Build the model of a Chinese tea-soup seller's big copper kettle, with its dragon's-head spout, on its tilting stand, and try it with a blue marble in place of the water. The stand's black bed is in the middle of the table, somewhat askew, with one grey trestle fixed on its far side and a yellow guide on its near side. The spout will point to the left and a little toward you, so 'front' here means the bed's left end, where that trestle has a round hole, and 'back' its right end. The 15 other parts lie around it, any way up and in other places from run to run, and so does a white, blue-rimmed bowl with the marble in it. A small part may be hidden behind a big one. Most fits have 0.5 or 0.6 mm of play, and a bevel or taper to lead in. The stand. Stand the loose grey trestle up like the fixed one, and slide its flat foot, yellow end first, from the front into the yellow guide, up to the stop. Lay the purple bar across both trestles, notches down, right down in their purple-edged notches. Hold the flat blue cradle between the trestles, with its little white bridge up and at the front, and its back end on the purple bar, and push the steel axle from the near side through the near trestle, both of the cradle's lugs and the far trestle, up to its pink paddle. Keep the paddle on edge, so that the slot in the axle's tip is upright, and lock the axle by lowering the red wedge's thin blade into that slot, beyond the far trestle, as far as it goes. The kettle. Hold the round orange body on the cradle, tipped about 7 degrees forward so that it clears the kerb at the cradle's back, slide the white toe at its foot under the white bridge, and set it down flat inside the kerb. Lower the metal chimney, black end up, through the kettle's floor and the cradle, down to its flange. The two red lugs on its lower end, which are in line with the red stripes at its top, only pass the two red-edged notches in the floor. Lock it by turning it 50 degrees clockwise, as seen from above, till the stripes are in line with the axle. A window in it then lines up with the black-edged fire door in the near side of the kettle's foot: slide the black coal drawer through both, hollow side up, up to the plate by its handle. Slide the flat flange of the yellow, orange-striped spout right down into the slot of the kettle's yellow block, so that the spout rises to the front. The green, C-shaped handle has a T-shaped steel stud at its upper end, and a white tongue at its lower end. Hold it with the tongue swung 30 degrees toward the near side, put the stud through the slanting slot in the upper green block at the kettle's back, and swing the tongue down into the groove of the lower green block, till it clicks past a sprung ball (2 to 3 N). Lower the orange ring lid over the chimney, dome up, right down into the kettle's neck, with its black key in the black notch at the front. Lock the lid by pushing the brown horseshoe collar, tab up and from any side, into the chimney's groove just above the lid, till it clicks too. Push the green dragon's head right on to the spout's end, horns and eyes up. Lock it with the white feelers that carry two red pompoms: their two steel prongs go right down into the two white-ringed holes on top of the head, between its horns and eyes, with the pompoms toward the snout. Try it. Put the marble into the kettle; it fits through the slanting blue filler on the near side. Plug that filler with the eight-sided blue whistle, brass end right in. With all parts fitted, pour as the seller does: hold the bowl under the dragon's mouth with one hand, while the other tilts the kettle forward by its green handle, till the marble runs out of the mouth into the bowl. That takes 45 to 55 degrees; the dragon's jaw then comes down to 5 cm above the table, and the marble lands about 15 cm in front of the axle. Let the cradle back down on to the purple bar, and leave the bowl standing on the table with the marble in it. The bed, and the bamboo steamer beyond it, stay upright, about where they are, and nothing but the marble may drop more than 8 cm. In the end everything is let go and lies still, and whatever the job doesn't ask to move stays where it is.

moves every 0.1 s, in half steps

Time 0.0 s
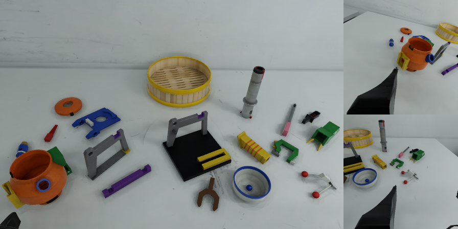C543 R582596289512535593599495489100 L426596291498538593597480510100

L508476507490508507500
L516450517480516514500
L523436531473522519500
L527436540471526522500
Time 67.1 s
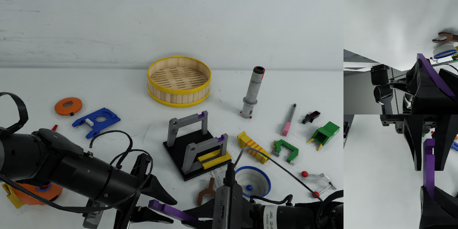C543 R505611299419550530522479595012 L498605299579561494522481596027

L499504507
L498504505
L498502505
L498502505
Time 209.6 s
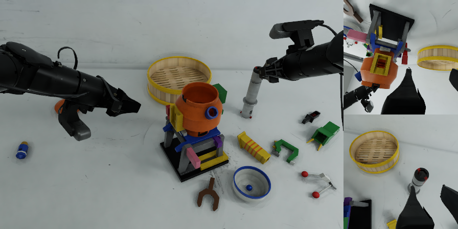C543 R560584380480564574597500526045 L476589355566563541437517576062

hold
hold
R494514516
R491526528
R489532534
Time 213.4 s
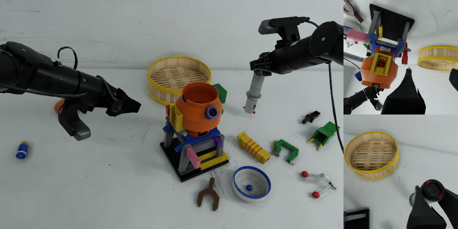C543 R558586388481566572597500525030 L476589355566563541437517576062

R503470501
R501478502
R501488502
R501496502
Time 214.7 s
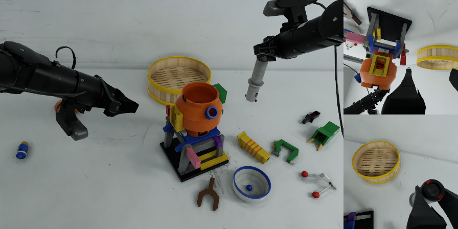C543 R557574388479564574596500527030 L474589355565564541438513577062

R468418477500492500490 L497494493506504504500
R466426474499494498490 L499496494
R464430468499492498490 L499498494
R462432465499492498490 L499500494
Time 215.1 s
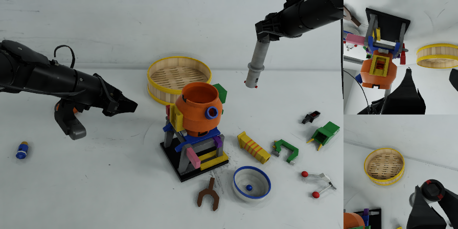C543 R553562385477563574595499530030 L474588355565564542438512578062

R462436465499492498490 L499500494
R458438460501490497490 L499500494
R455440455501490497490
R455446455502490499490
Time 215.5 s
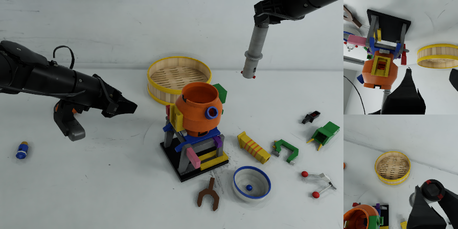C543 R546549378473562573593498536030 L474588354565564542439511578062

R450450453502486499490
R444454451502484499490
R444458451502484499490
R438464447502480499490
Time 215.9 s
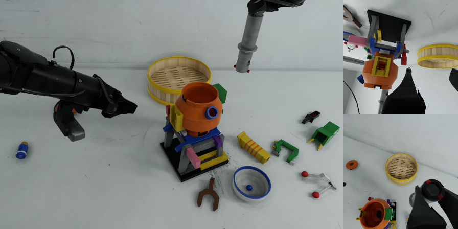C543 R540542372468561572591498542030 L474588354565564541439511578062

R433468445504478498490
R434474447504478498490
R429486445502474499490
R429498445497474499490
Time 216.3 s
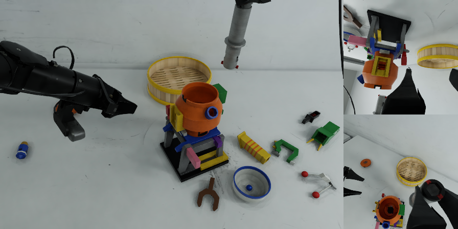C543 R530535363460559570585496552030 L474588354565564541439511578062

R431506450497476497490
R448510462497482497490
R457518473495484498490
R462524480493486499490
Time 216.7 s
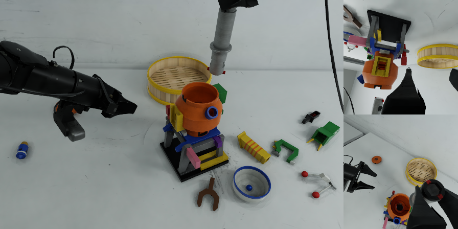C543 R521534356452560565578496562030 L474588354565564541439511578062

R464528484492488497490
R465528485492488497490
R468526488492490497490
R472528491492492497490
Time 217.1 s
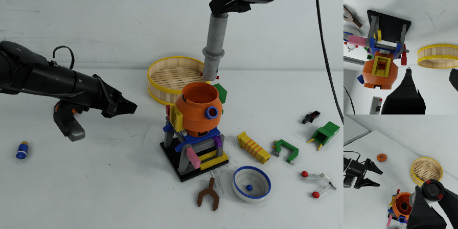C543 R518535354450561561576496565030 L474588354565564541439511578062

R473530493492492497490
R473530495492492497490
R473532495492492497490
R477532497492494497490
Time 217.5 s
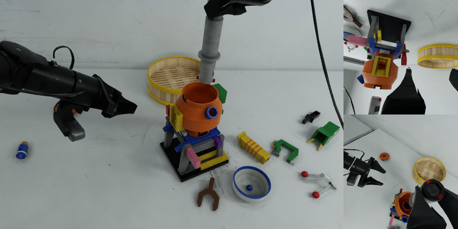C543 R515536352448562559573497568030 L474588354565564541439511578062

R482530499494496496490
R485528500494496496490
R486528502495496498490
R488526503495498498490
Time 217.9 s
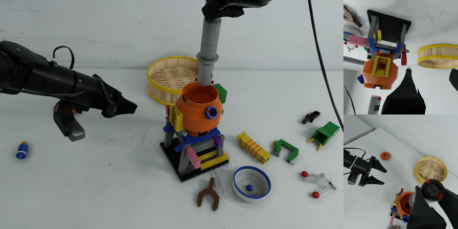C543 R515537352448562558573497569030 L474588354565564541439511578062

R488524503495498498490
R488518503
R493512503
R496506502
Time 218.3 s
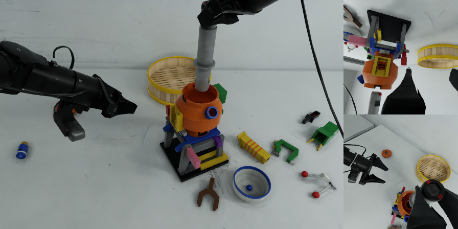C543 R513540352448564556572497570030 L474588354565564541439511578062

hold
hold
hold
hold
hold
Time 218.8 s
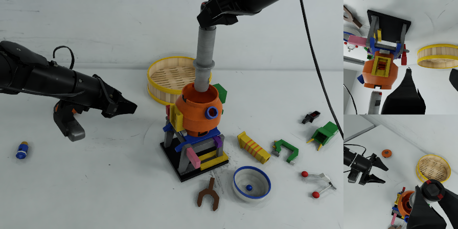C543 R513540352448564556572497570030 L474588354565564541439511578062

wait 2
R503510501
R503522501
R501528502
R502522499501500502490
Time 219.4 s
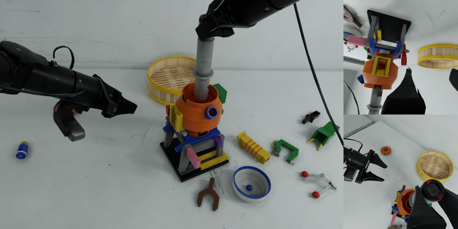C543 R513546353449566555572498569030 L474588354565564541439511578062

R501514497
R502512495
R505510496504498505490
R508510494506498508490
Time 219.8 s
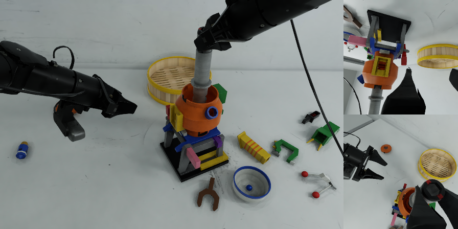C543 R512552352448565555572500570030 L474588354565564541439511578062

R510508493505498511490
R514506496507500510490
R515496500506502508490
R513494500505502506490
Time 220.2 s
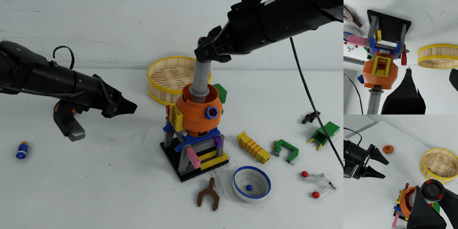C543 R513555351445563555571502570030 L474588354565564541439511578062

R513494499505500506490
R511496499505500506490
R511498499505500506490
R513498499505502506490
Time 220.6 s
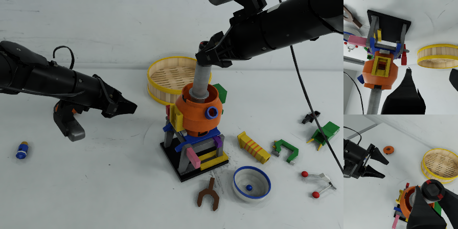C543 R514557351443561555571503570030 L474588354565564541439511578062

R513496499504502505490
R511492499
R508490498
R508492498
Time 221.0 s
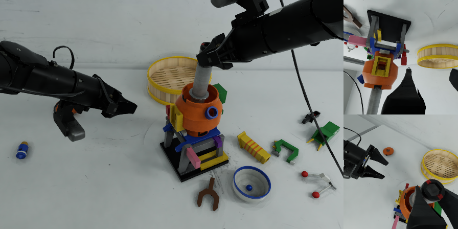C543 R514558351442559556571504570030 L474588354565564541439511578062

R508492498
R506492499
R504492498
R501494497
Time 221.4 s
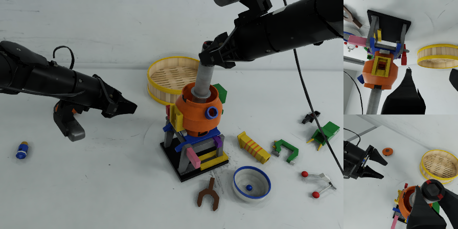C543 R515557351442559557572503570030 L474588354565564541439511578062

R501496497
hold
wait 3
R500500500
R503498501502500499490
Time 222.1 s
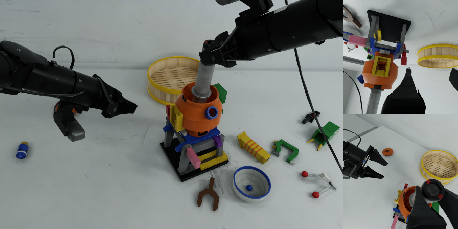C543 R515557351442559557572503570030 L474588354565564541439511578062

hold
hold
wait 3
R501504502
R501508502
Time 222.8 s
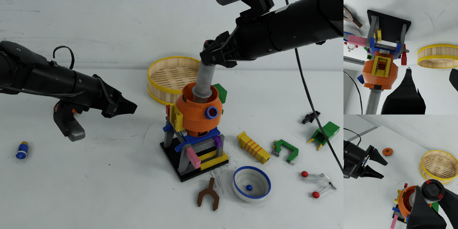C543 R515557351442559557571503570030 L474588354565564541439511578062

R501510502
R501510502
R501506502
R499504503
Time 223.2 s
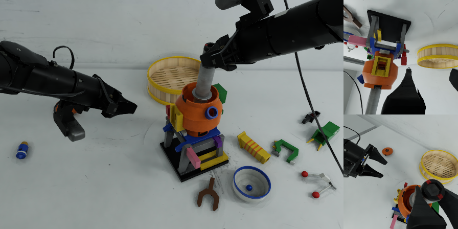C543 R515558351442558557572502570030 L474588354565564541439511578062

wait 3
R501502502
R504502500
R506502499
R508502498
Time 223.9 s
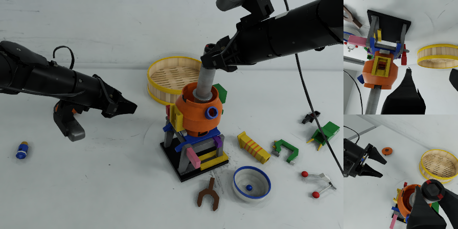C543 R516558351442558557572503570030 L474588354565564541439511578062

R505502498
R505502498499498498490
R500504500499498494490
R494506501498498492490
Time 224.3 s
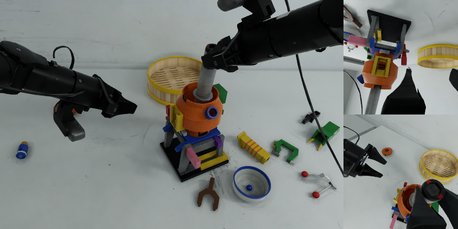C543 R516558351442558557572503569030 L474588354565564541439511578062

R487508501498500490490
R485510505497498488490
R482516504494498487490
R486516504496498491490
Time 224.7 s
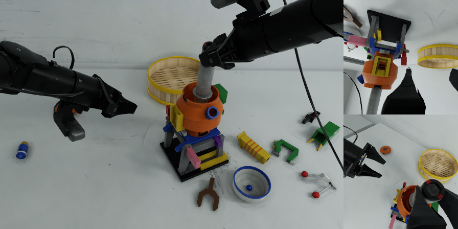C543 R515558352445561558573500569030 L474588354565564541439511578062

R492516502497498493490
R495514502498498495490
R495512502
R495512502
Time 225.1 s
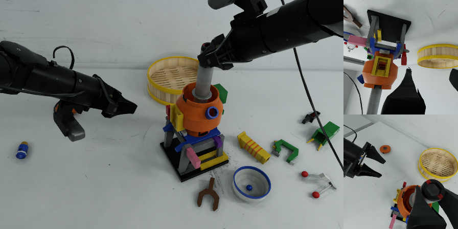C543 R515558352446561557573500569030 L474588354565564541439511578062

R496512502
R496510502
R498506501
hold
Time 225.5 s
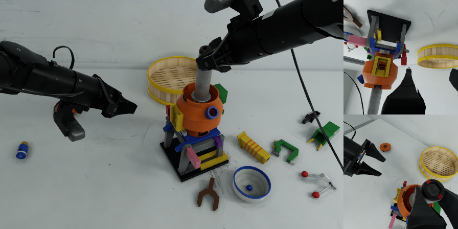C543 R514560352446563556572499569030 L474588354565564541439511578062

hold
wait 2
R500506500500500500508
R498512501
R496518502499502498500
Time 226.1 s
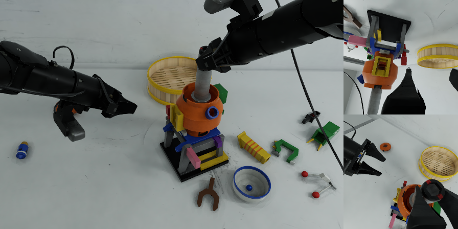C543 R514560352447563556572499569030 L474588354565564541439511578062

R497524503
R497522503
R499522503
R499522503500502500500
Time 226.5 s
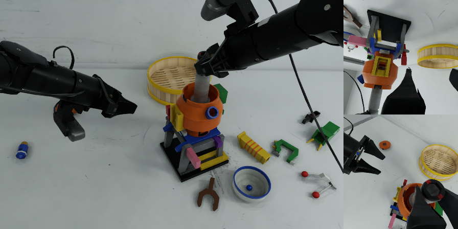C543 R513563352447564556572499569030 L474588354565564541439511578062

R499516503
R499514503
R501514502
R501516502
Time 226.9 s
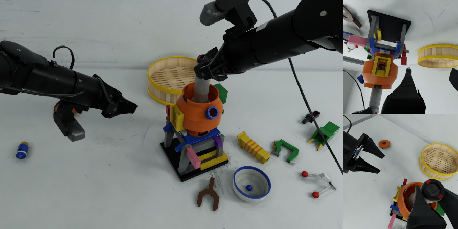C543 R513564352448564556572498569030 L474588354565564541439511578062

R501516502
R499512503
R499508503
R501506502
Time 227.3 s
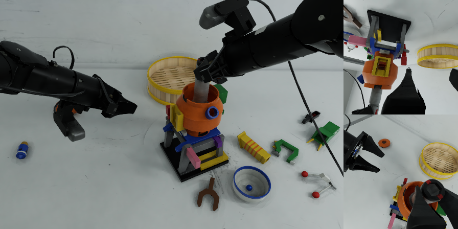C543 R513566352448564556572498569030 L474588354565564541439511578063

R501506502
R501506502
R501504502
hold
